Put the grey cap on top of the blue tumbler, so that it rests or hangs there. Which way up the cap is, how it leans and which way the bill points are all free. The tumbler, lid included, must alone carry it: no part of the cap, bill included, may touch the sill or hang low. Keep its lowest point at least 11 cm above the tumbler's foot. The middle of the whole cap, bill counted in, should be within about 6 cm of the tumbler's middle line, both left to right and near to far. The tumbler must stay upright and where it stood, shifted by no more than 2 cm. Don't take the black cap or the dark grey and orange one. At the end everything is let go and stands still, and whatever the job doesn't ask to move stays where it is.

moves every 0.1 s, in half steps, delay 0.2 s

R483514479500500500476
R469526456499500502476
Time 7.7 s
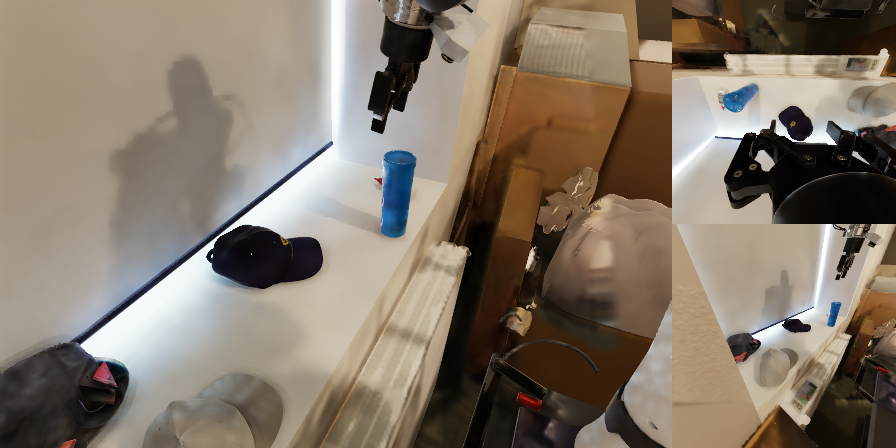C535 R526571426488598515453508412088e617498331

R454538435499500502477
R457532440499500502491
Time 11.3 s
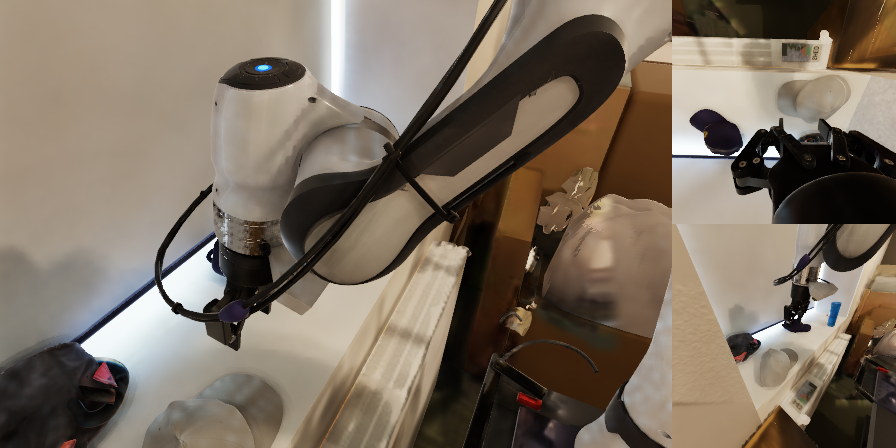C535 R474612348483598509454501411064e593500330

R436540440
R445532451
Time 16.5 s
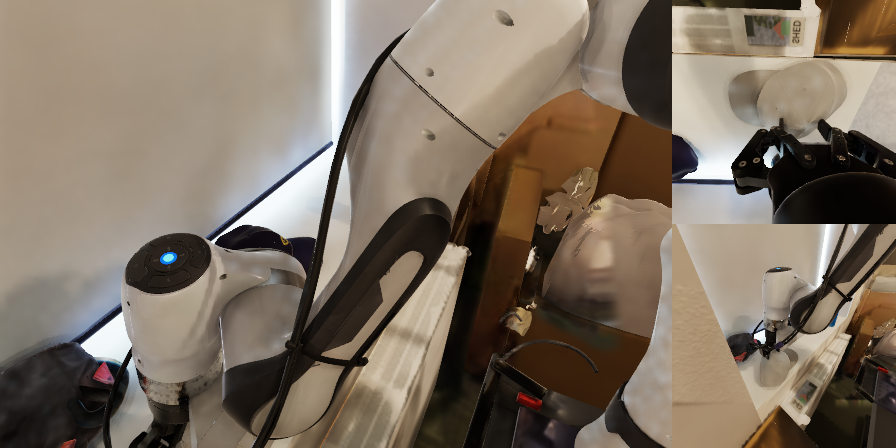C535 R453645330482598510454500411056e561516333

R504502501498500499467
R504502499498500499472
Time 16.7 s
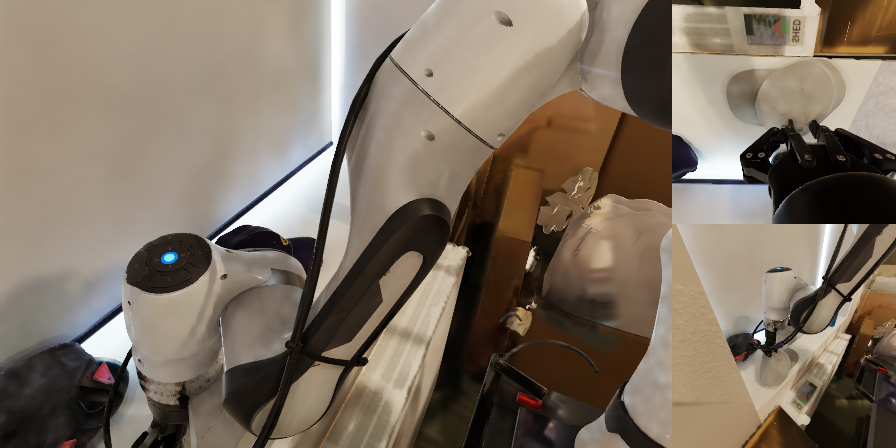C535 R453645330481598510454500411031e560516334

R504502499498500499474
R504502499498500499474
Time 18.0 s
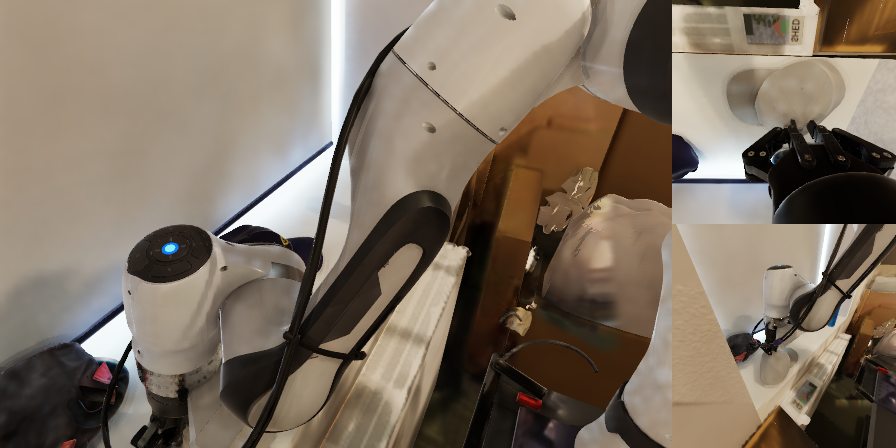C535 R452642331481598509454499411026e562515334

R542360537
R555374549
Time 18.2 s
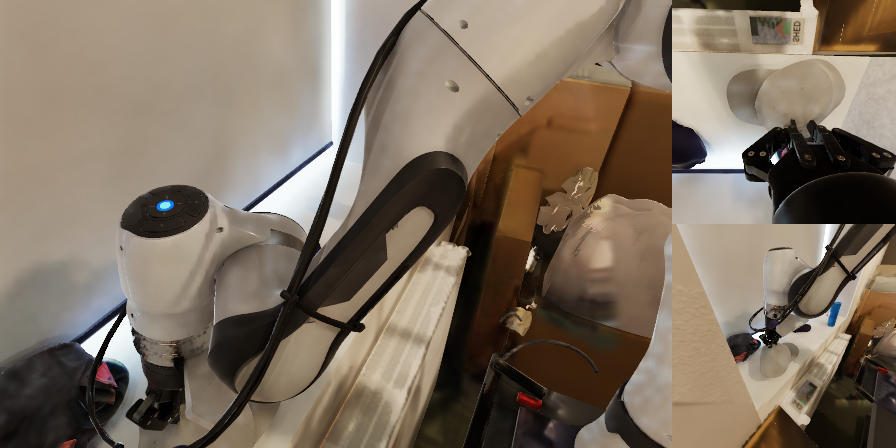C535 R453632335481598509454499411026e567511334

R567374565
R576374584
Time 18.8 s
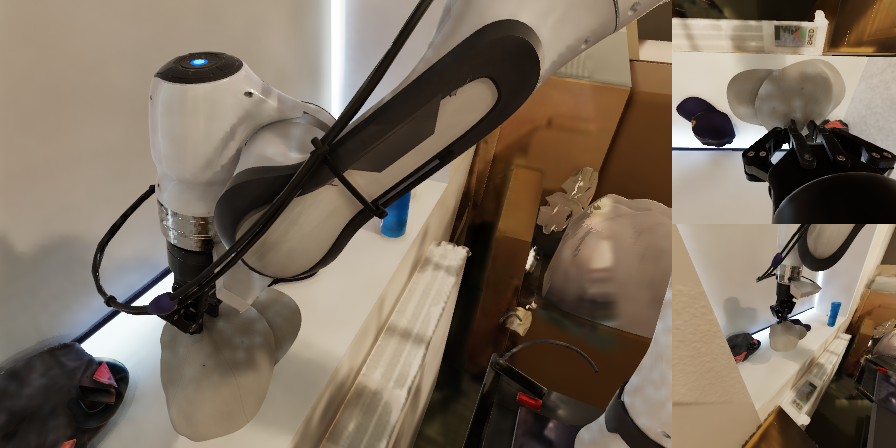C535 R462608352481598509454500411026e584503333

R555444540
R551448541
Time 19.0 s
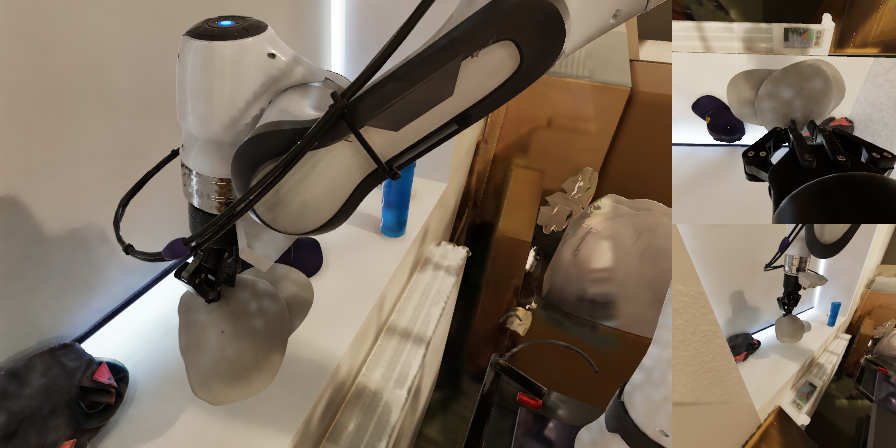C535 R466603359481598510454500411026e589501333

R553448546
R558444558
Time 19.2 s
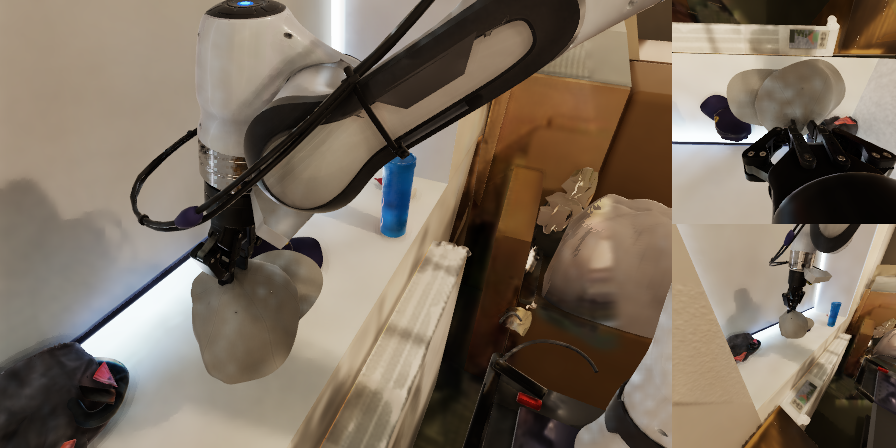C535 R469601364482598510454500411026e592500333

R552448546
R553448546
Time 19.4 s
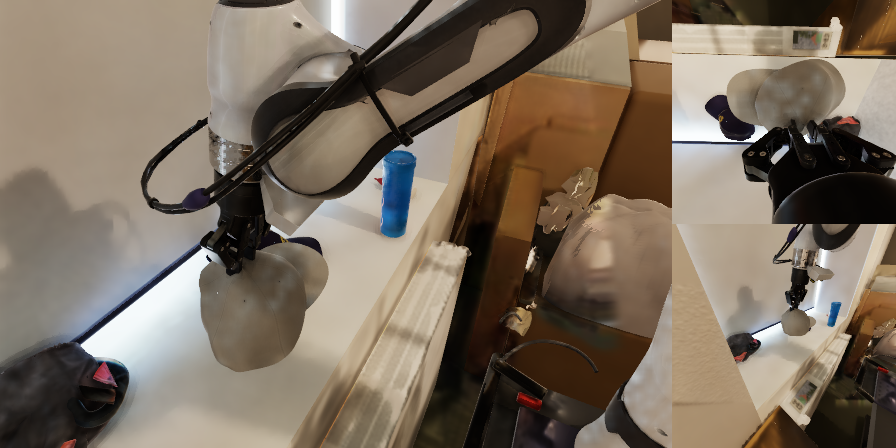C535 R472599368482598510454501411026e594500333

R555448549
R559448556
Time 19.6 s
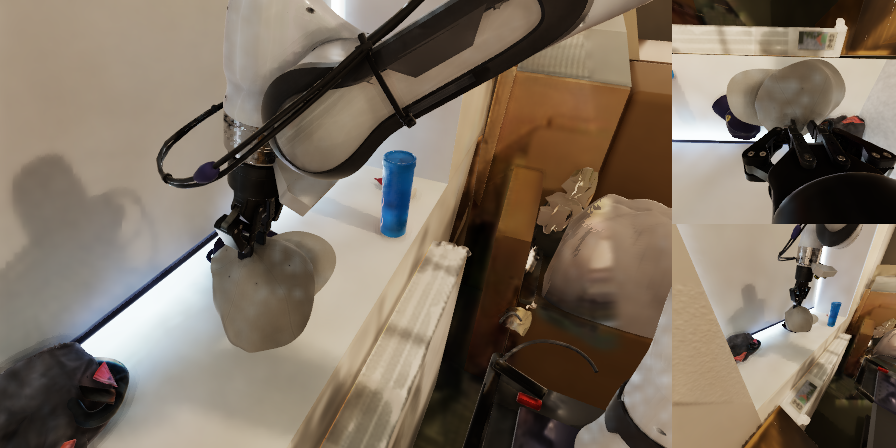C535 R475597373482598510454501411026e596499333

R550452543
R552454546
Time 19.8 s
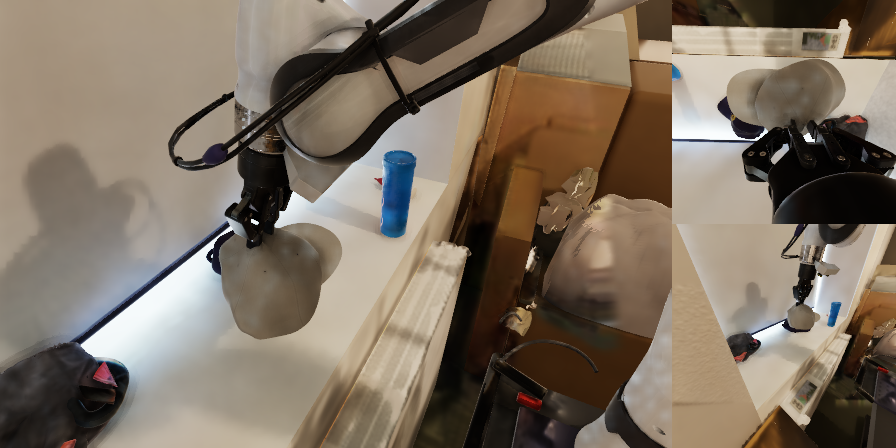C535 R478595378482598510454501411026e597499333

R553454546
R557454556
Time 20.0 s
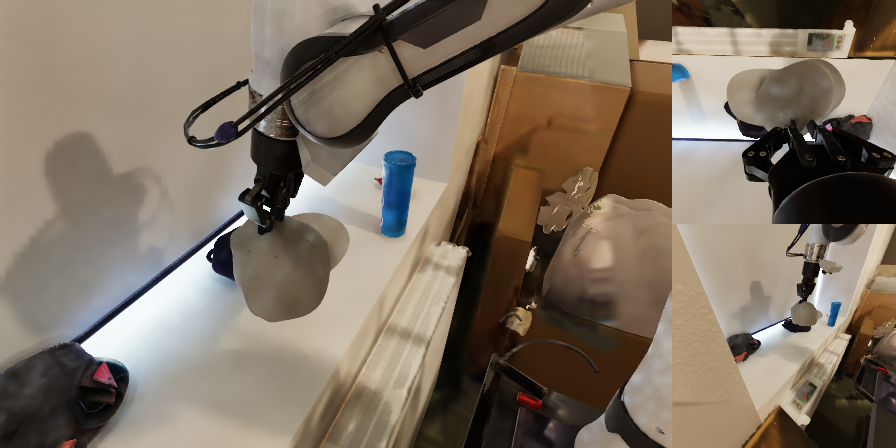C535 R481594384482598511454501411026e599499333

R549458541
R550458543
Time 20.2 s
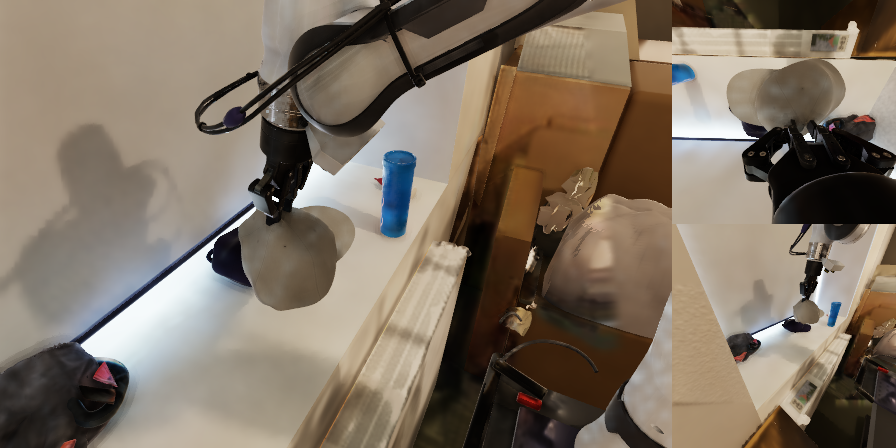C535 R483592388482598511454501411026e600499333

R552458546
R555456555
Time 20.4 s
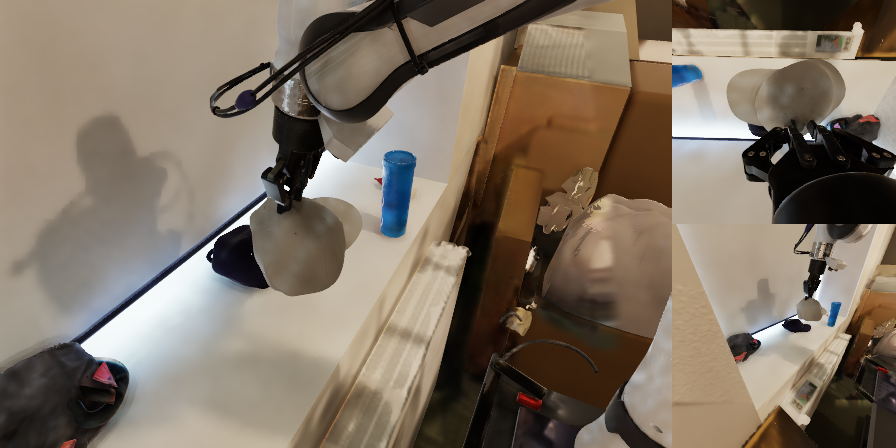C535 R487591394482598511453501411026e601498334

R546458542
R545458546
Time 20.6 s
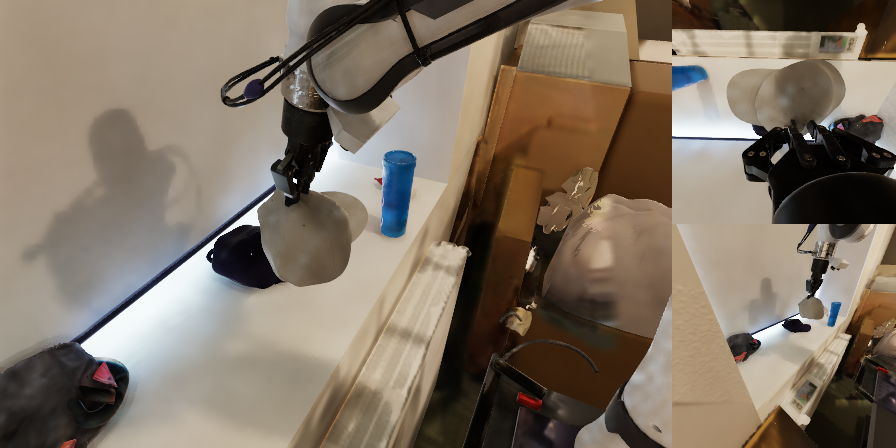C535 R490590398483598511454501411026e602498334

R545458548
R546456557
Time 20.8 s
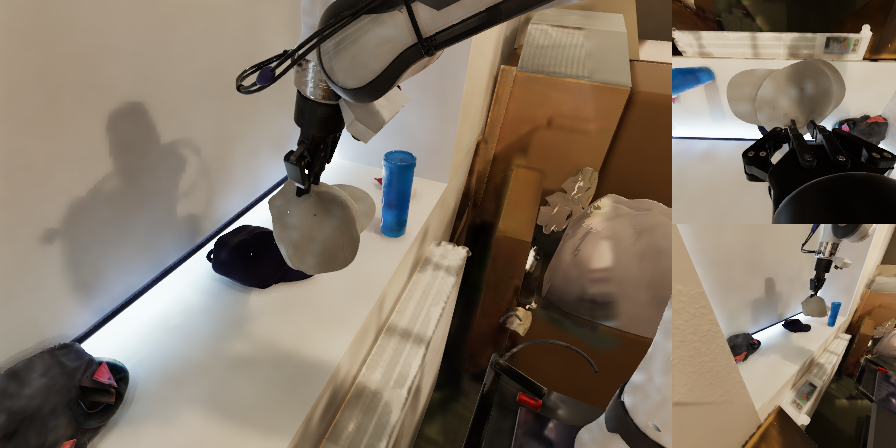C535 R493590403483598511453502412026e603498334

R538458544
R536456548
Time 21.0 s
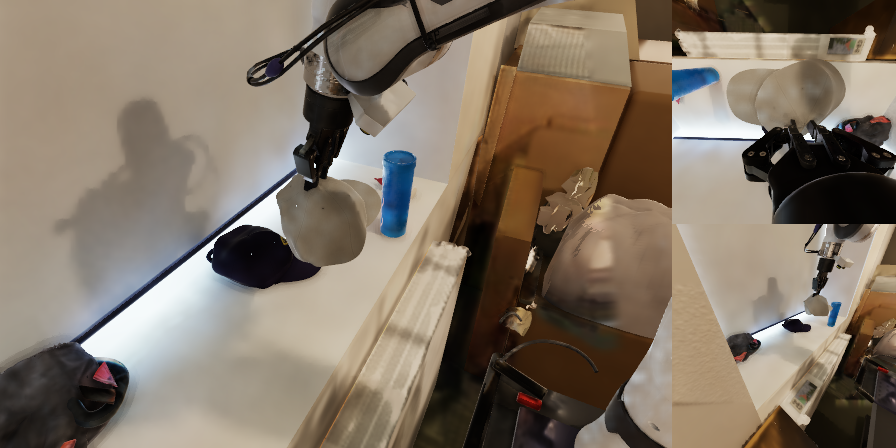C535 R497589408483598511453502411026e604498335

R537458552
R541458561
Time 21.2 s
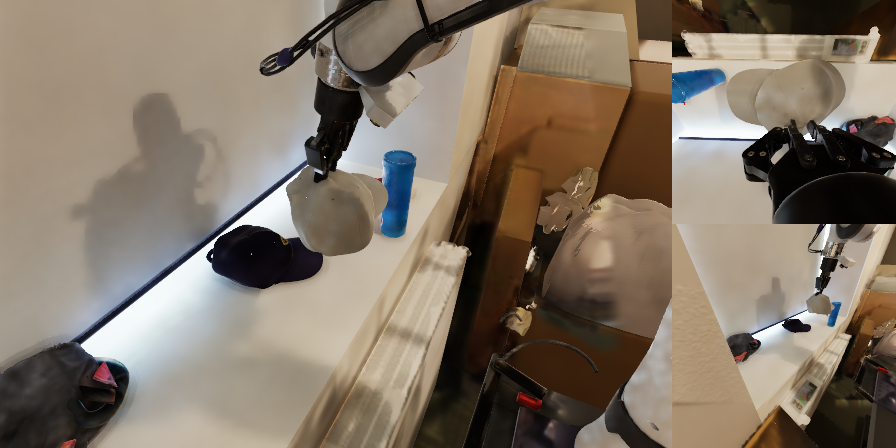C535 R500588413483598511453502412026e604498335

R531460550
R530462554
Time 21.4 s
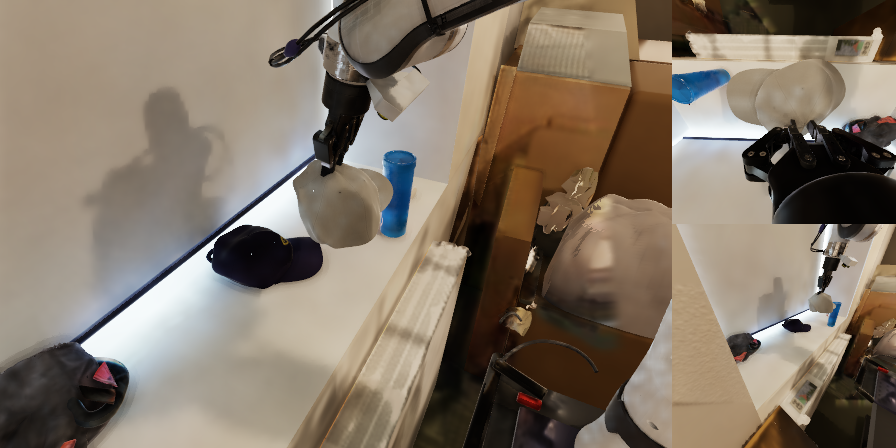C535 R503588417483598511453502412026e605498336

R529466558
R532468569
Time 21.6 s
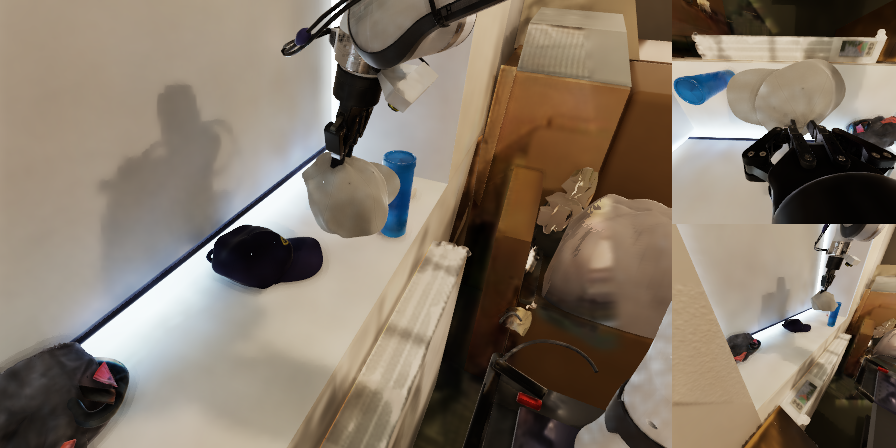C535 R507586422482598511453502412026e605498336

R521472558
R521476564
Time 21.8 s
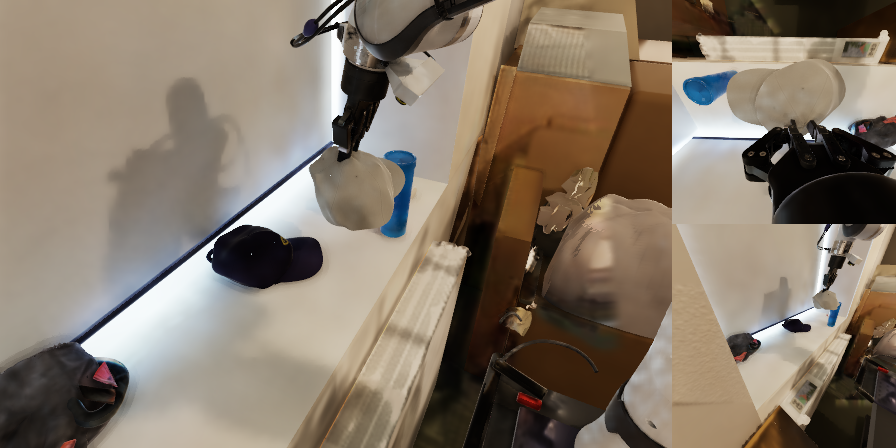C535 R510585426482598511453501412026e605498337

R520476568
R526476578
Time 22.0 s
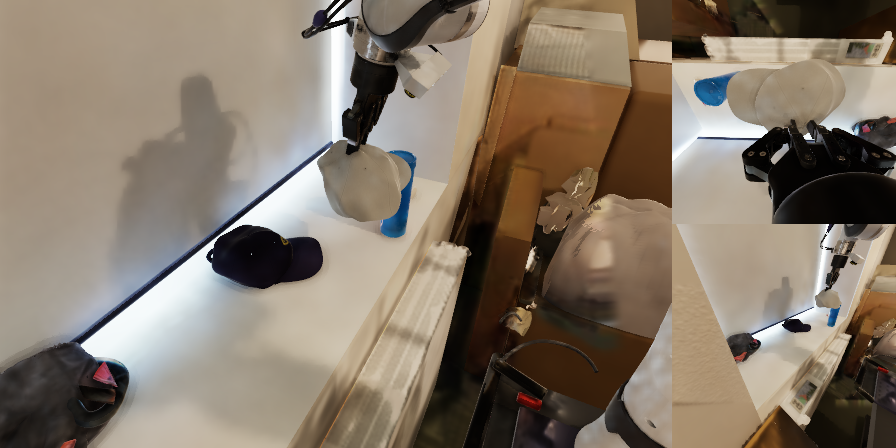C535 R514585431482598511453501412026e605498338

R519476564
R521476566
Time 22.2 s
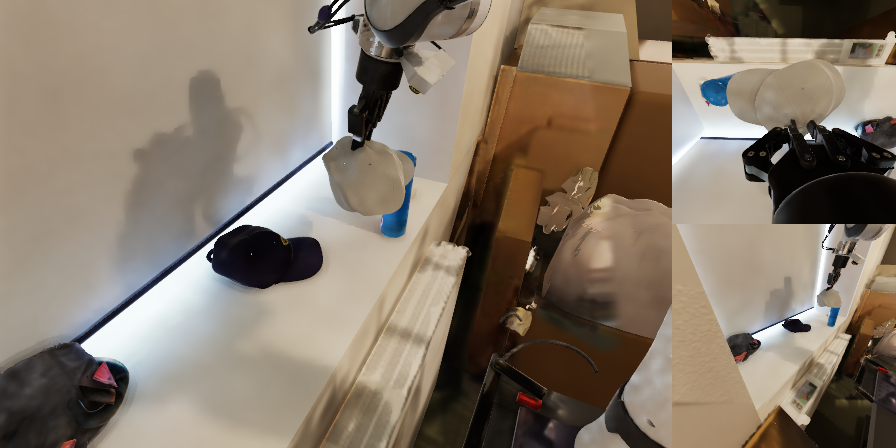C535 R516584436482598511453501412026e604499340

R522476569
R526476578
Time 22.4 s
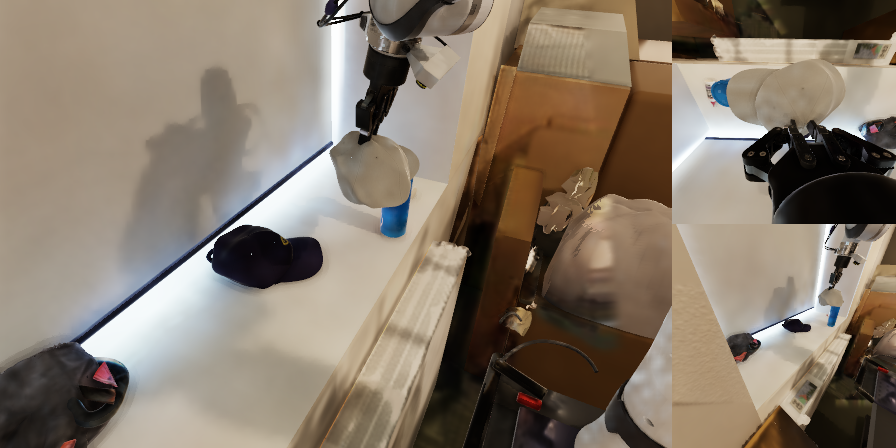C535 R520584442482598511453501412026e603499341

R519476564
R520478568
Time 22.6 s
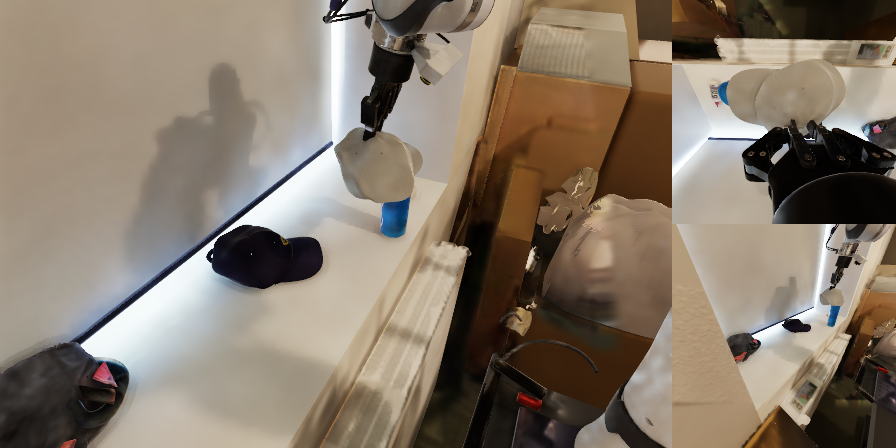C535 R522584446482598511453501412026e602500343

R521478572
R525478580
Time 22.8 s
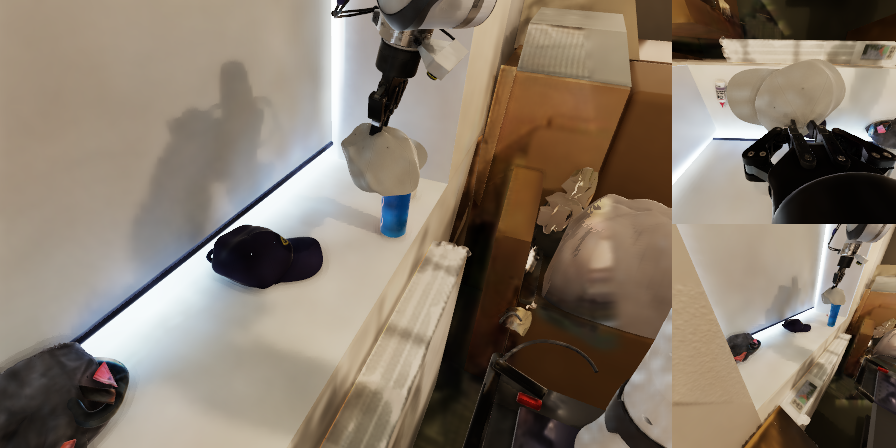C535 R526584451482598511453501412026e601500345

R531478588
R533478590
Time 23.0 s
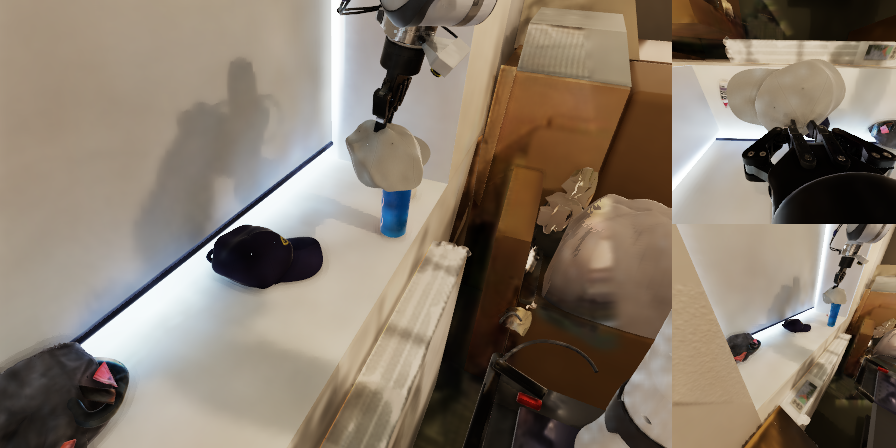C535 R528584456482598511453501412026e600501348

R521478572
R516480569
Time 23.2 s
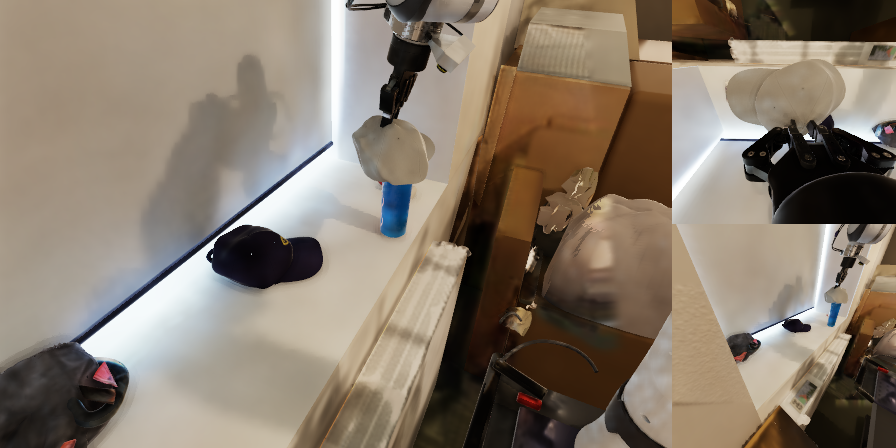C535 R532584462482598510453501412026e598502350

R515480566
R513482564
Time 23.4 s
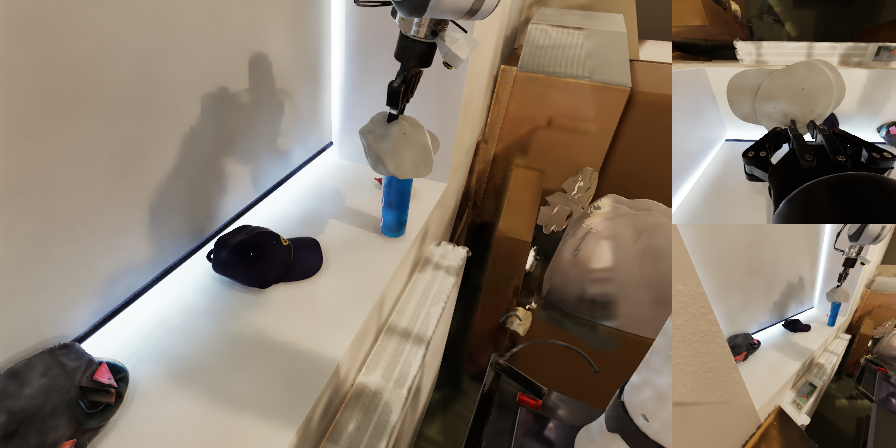C535 R535584468482598510453501412026e596503354

R515484565
R513492558
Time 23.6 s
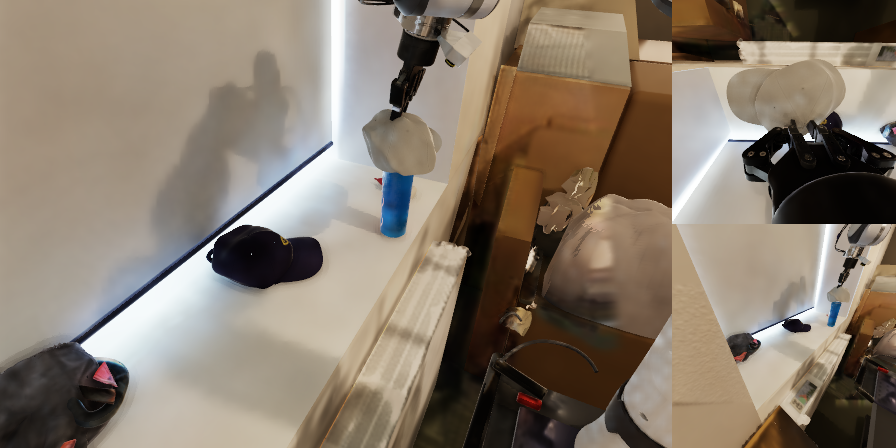C535 R538584472482598510453501412026e595504356

R510496553
R503502542
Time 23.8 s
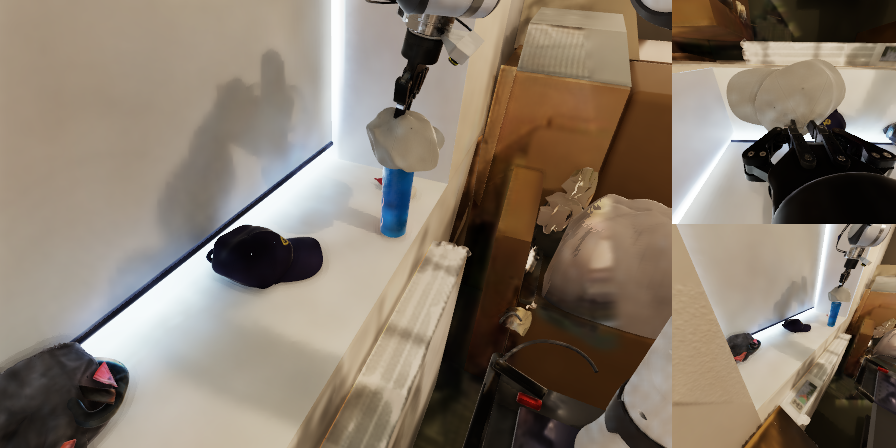C535 R540585476482598510453501412026e594506359

R497506532
R492516523
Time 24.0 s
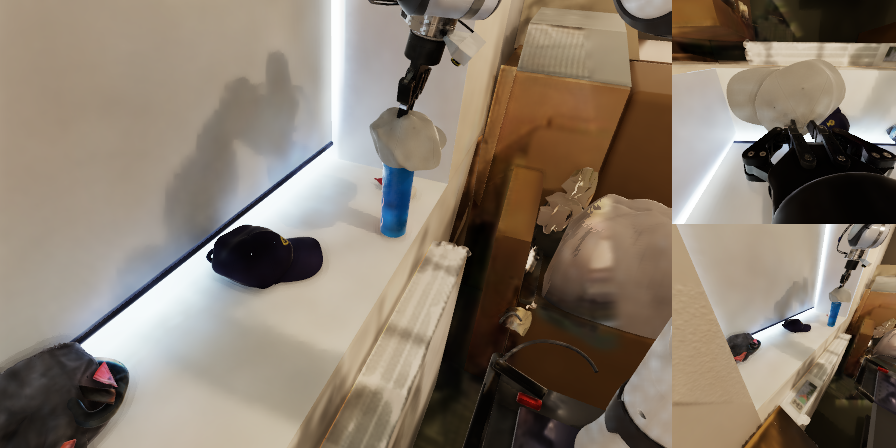C535 R542587480483598510453501412026e593507362

R489526518
R487534515
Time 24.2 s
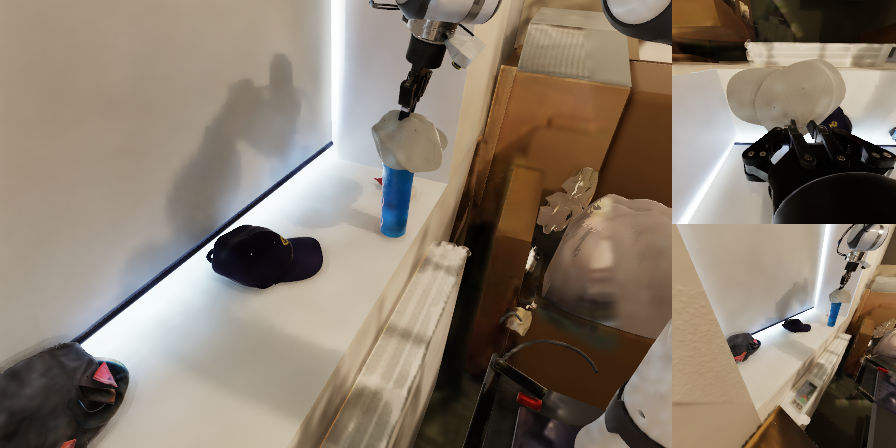C535 R543589482483598509453500412026e592508363

R486538513
R488528507
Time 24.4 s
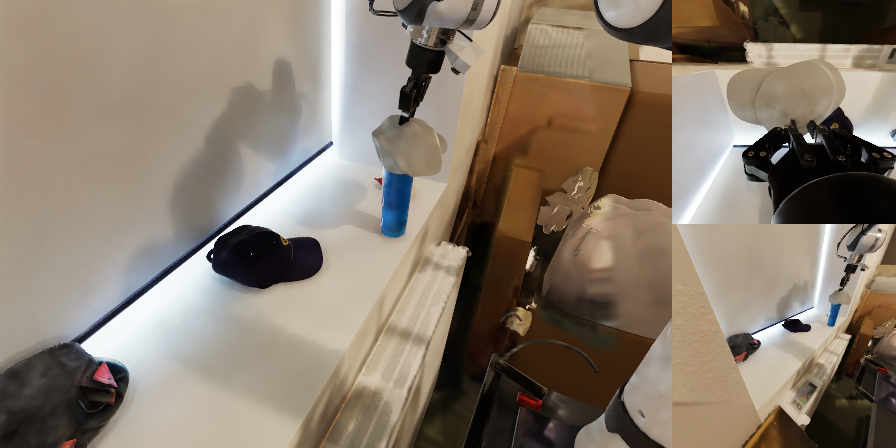C535 R543592482483598508453500412026e591509365

R487524503
R487514501503498505490
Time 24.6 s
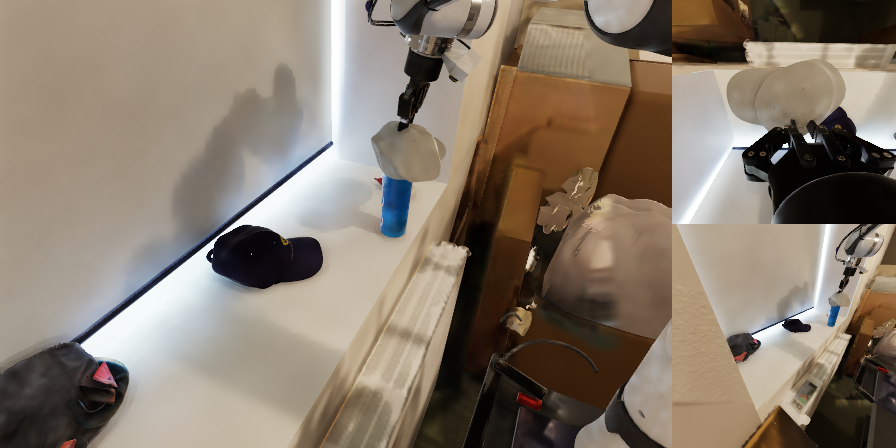C535 R543597483484598508453500412026e590510366

R485510500503498505490
R484500498503496505490
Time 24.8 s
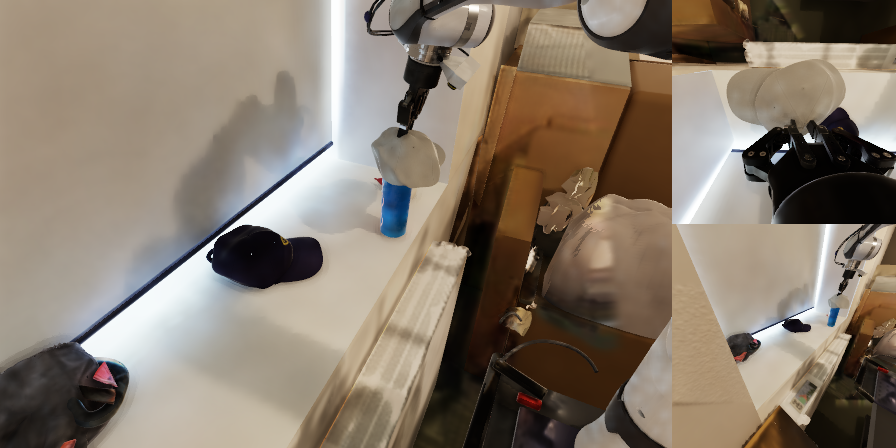C535 R544600484484598508453500412026e589511367

R482498497503496505490
R482498499502496507490
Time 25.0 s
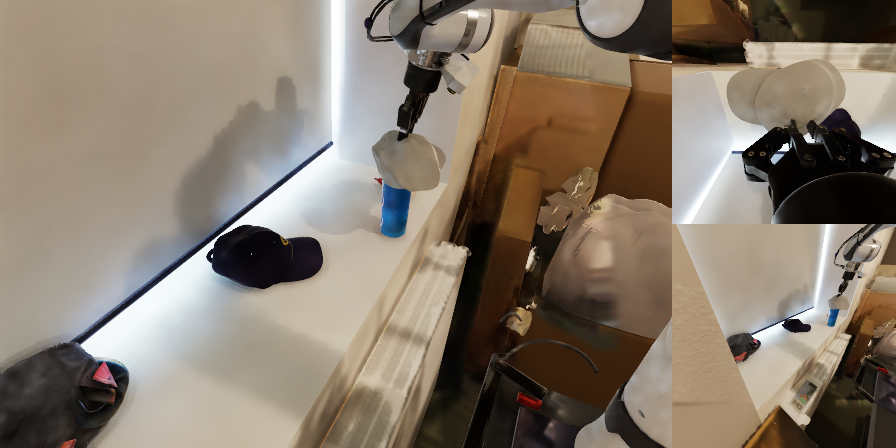C535 R544602484484598509453500412026e589511367

R482500499500496506490
R482498499500496506490
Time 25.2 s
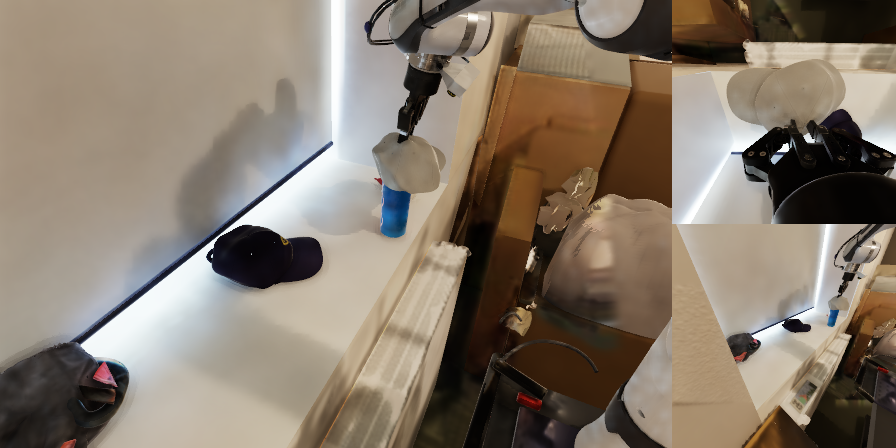C535 R544603484484598509453501412026e589511367

R482498499501496504490
R483500501503498505490
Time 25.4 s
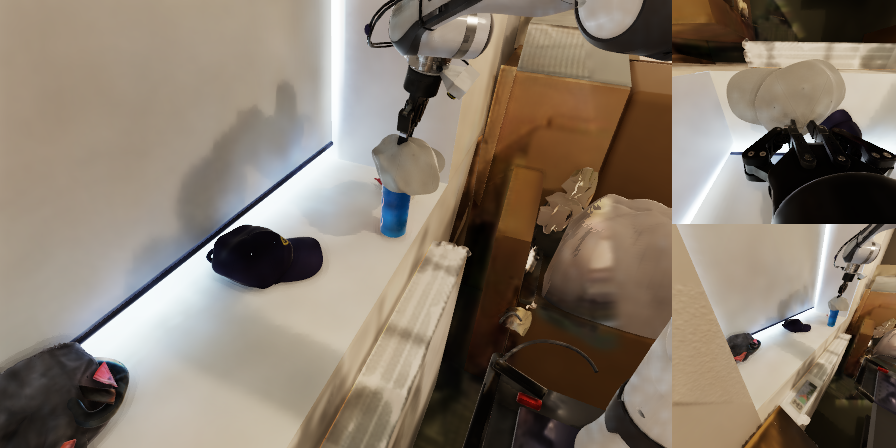C535 R544604484484598509453500412026e589511367

R483496501503498505490
R484492500503498505490
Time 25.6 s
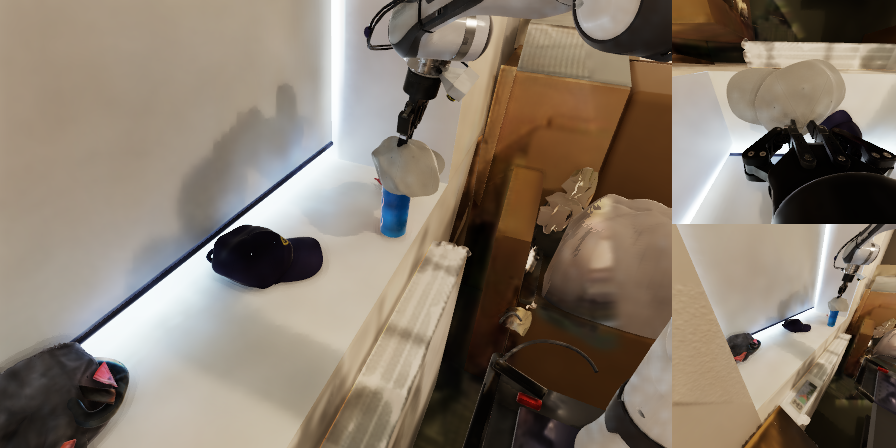C535 R544605484484598509453500412026e589511368

R482486499500496506490
R482484499500496506490
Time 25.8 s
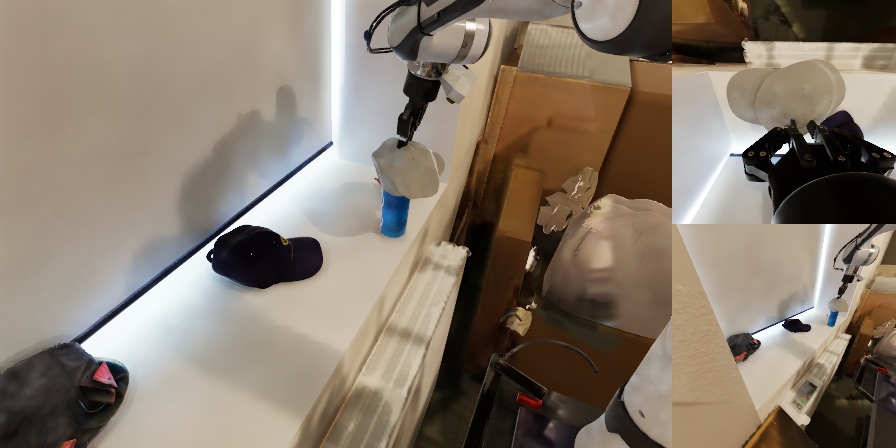C535 R544606484484598509453501412026e589512368

R482484499500496506490
R482484499
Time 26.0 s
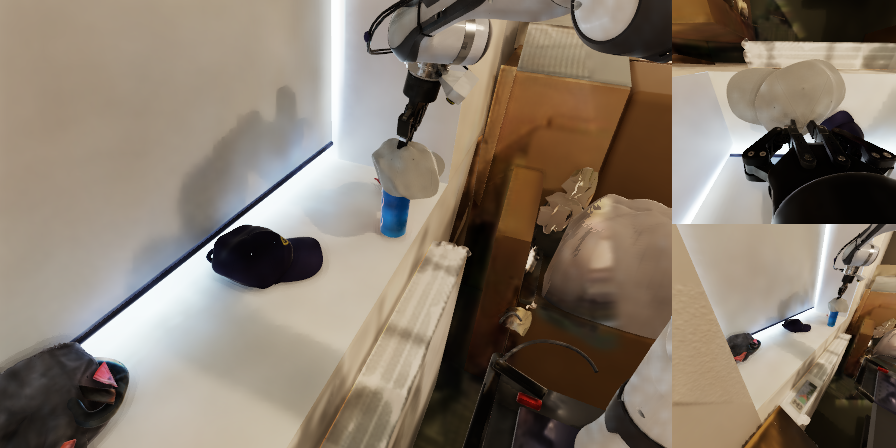C535 R544607484484598509453501412026e588512368

R485484500
R489484501
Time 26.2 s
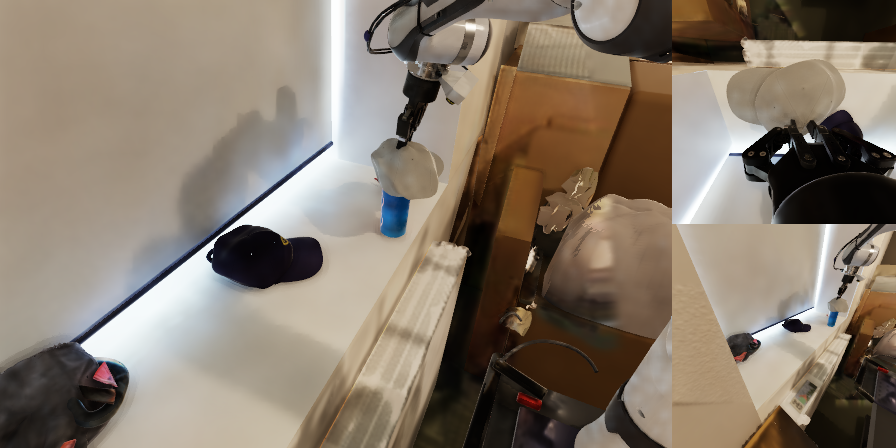C535 R543606484483598509453500411026e588512368

R494486500
R496488499
